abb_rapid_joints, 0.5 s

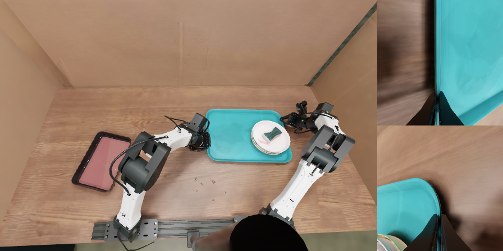R joints -37 147 115 -43 -43 -17, 495 -488 22, 57 42 -71, -7 -84 -54, 6. L joints -36 122 77 -20 20 -41, 350 -70 27, 11 -51 -86, -1 -86 51, 5. Camera -1 37 847, 50 -2 -87, -3 -100 1
T_ROB_R: MoveAbsJ [-37.5,147.3,115.4,-42.6,-42.6,-16.9], vmax, fine, tool0;
T_ROB_R: g_MoveTo 5.9;
T_ROB_L: MoveAbsJ [-35.9,122.3,76.5,-20.3,19.9,-40.6], vmax, fine, tool0;
T_ROB_L: g_MoveTo 5.2;

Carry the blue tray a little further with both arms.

T_ROB_R: MoveAbsJ [-37.4,146.6,116.3,-43.4,-42.9,-16.8], vmax, fine, tool0;
T_ROB_R: g_MoveTo 0.0;
T_ROB_L: MoveAbsJ [-36.0,121.1,76.5,-19.6,19.6,-40.6], vmax, fine, tool0;
T_ROB_L: g_MoveTo 0.0;
